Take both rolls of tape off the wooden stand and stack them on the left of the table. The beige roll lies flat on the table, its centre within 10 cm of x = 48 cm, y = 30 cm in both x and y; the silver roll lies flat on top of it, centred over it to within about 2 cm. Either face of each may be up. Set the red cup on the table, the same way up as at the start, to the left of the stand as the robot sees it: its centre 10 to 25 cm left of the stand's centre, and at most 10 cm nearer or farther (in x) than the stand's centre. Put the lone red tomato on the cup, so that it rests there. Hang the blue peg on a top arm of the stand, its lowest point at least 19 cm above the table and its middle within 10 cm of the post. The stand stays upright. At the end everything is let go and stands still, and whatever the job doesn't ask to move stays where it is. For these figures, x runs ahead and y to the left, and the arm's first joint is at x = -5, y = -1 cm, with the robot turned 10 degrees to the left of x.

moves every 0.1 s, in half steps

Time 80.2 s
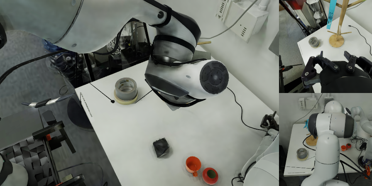C552 R532656380491581558599514497087e437542322

R534556436470478484500
R536560433467476480500
R533552443471478482500
R532554440468476483500
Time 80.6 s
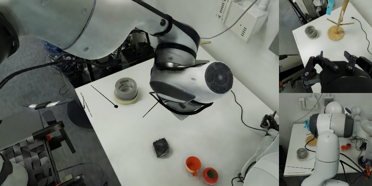C552 R535663371491588547600508504087e440544322

R534556436466474482500
R531546446472478485500
R533550443470476484500
R536554435466474482500
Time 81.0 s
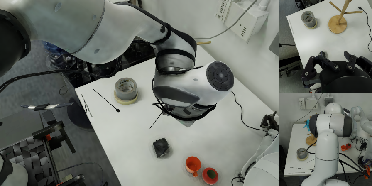C552 R538671362492594532599503515087e443547324

R532544444472476485500
R533548443470474484500
R536552437468472483500
R532540449472476485500
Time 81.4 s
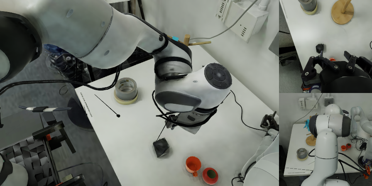C552 R541678354495598520597500525087e445550326

R533546447470474484500
R536548442468472483500
R532538451474476486500
R531544446472474485500
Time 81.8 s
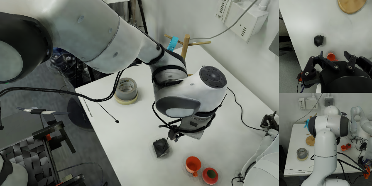C552 R544685346499600506594499535087e447553329

R535548439468470483500
R531536453474476486500
R528542453474476486500
R527542455475476486500
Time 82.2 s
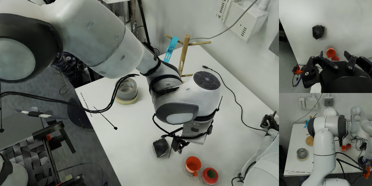C552 R548692338505600493589499546087e450558332

R527542455475476486500
R521536464478480490500
R517532473484484492500
R517528482488486492500
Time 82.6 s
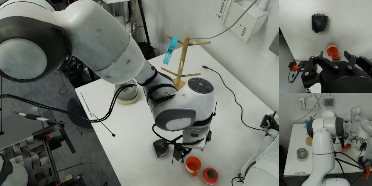C552 R549698332509598484586500552087e452562335

R517522486492488494500
R518520489494490495500
R518516491494490495500
R519516491494490495500
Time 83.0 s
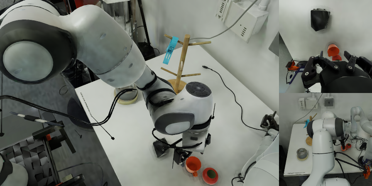C552 R550702331510598483585501553087e453564336

R519516491494490495500
R519516493494490495500
R516510494495492496500
R514506498495492496500
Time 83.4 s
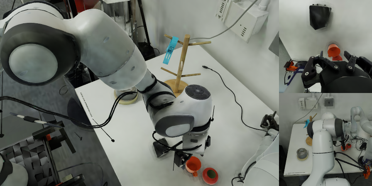C552 R551704330511598481584501554087e454566337

R513500500498492495500
R513498500498492495500
R513496500497492497500
R511498501497494497500
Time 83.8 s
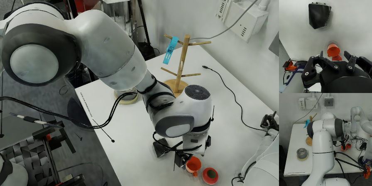C552 R551704330512597481583501555087e454566337

R509498500497494497500
R506500501
hold
hold
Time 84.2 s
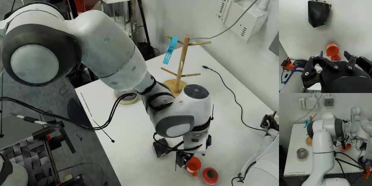C552 R552704330514597480582500557087e454567337

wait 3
R502510496
R505520494
R506526492
R509528491
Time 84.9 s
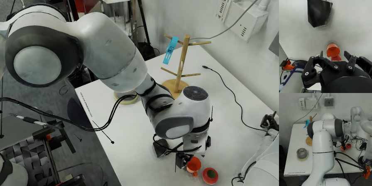C552 R552706329514597480582501557087e455568337

R510520493
R509518495
R508516497
R507518499
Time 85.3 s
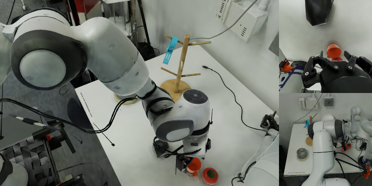C552 R553709328514597479582501558087e456570337

R507520499
R506518501
R505512503
R505508503
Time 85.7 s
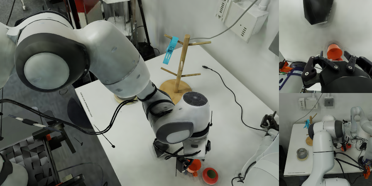C552 R553711327514597478582501558087e457572337

R505504504
R505502504
R503502503
R502502505
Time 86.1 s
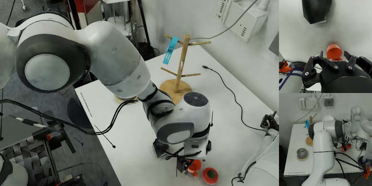C552 R554711327514597479582501557087e457572337

R500504504
R500502504
R498502504
hold
